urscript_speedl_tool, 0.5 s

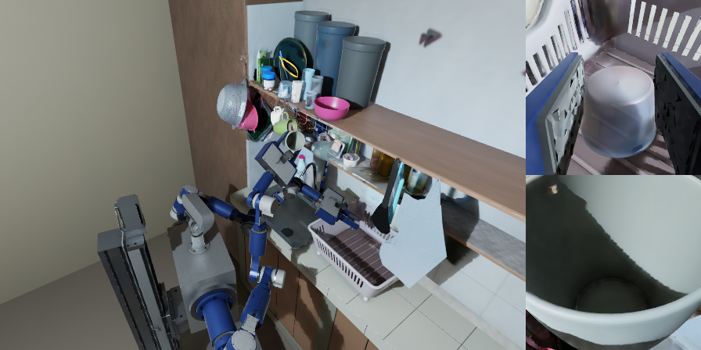R 114 591 1093, 49 -29 82, 64 76 -12, 76. L 391 917 983, 83 44 -34, -38 1 -92, 31. Base. Head 13 15. Camera 765, 0 56 83, 100 0 0

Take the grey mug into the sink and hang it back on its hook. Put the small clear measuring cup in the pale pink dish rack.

speedl(in_tool([0.006, 0.030, 0.058, -0.02, -0.02, -0.01]), a=5) # right
rq_move(46) # right
speedl(in_tool([-0.120, 0.001, 0.095, 0.00, -0.48, -0.02]), a=5) # left
rq_move(179) # left
set_base([0.000, 0.000, 0.000])
set_head([0.00, 0.00])
